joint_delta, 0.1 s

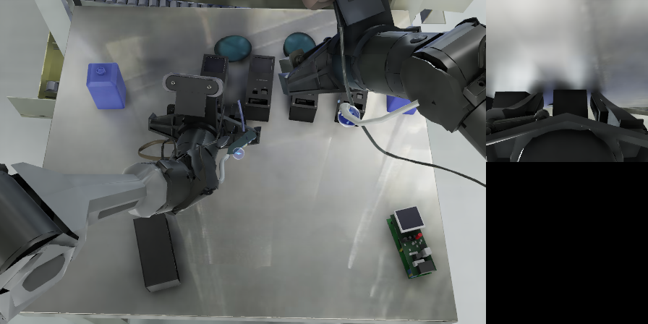R joints 35 84 -78 -4 46 10, 352 -74 227, 59 33 -74, -44 90 5, 62. L joints -43 112 -53 -68 -31 42, 401 61 15, 81 -10 -58, 12 99 0, 59. Camera -4 20 712, 41 -1 -91, 1 -100 2

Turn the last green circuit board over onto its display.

R496492514501504500499 L501484505484490510501
